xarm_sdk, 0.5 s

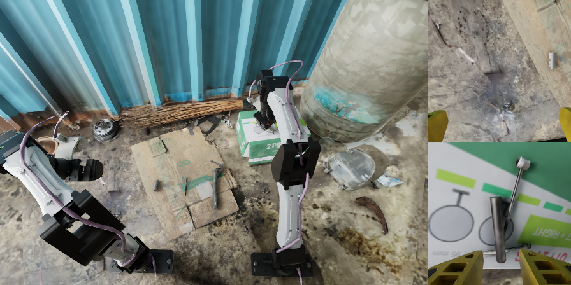R 475 -213 168, 18 -27 -95, 50 -80 32, 31. L 220 408 212, 37 -16 -91, 0 -98 17, 94. Camera -92 15 855, 57 -1 -82, 2 -100 3
right.set_servo_cartesian([475.4, -213.4, 168.0, 161.2, -0.8, 32.3])
right.set_gripper_position(279)
left.set_servo_cartesian([219.6, 408.4, 211.9, 169.2, -21.5, 3.7])
left.set_gripper_position(842)

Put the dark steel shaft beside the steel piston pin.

right.set_servo_cartesian([481.4, -212.3, 149.7, 161.9, -1.6, 33.6])
right.set_gripper_position(283)
left.set_servo_cartesian([219.6, 408.3, 211.8, 169.1, -21.5, 3.7])
left.set_gripper_position(850)
